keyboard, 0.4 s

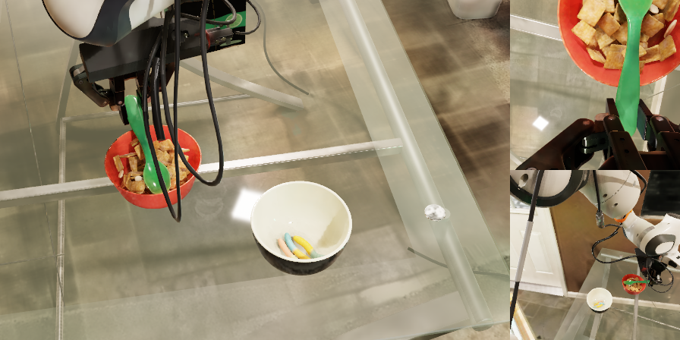R -157 664 704, 0 100 0, -92 0 -38, 22. Camera 721, 0 74 67, 100 0 0

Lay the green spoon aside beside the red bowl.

> d24 r31 w20 k5 q9 l3 x22
